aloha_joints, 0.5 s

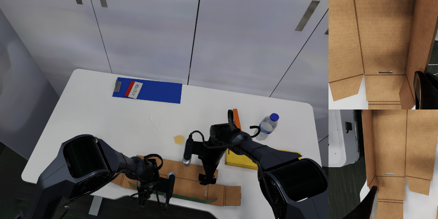R joints 29 121 -72 10 48 -67, 295 -104 144, -15 8 -99, 99 1 -15, 99. L joints -50 126 -54 17 28 24, 206 91 68, 1 12 -99, -100 -1 -1, 2. Camera 17 -16 958, 51 10 -85, 19 -98 0
[-0.881, 2.205, -0.951, 0.298, 0.490, 0.418, 0.02, 0.501, 2.116, -1.251, 0.170, 0.840, -1.176, 0.99]

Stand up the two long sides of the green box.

[-0.892, 2.218, -0.935, 0.290, 0.469, 0.413, 0.00, 0.493, 2.126, -1.261, 0.184, 0.862, -1.182, 1.00]
